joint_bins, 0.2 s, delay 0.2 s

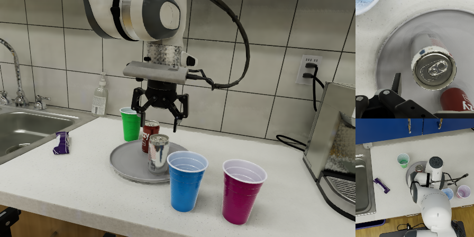R joints -5 7 -8 -138 3 146 -19, 485 -117 134, 0 1 -100, -1 100 1, 88. Camera -28 -254 333, 94 16 -30, 19 -98 9

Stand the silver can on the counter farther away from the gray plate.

127 134 129 129 130 133 127 255
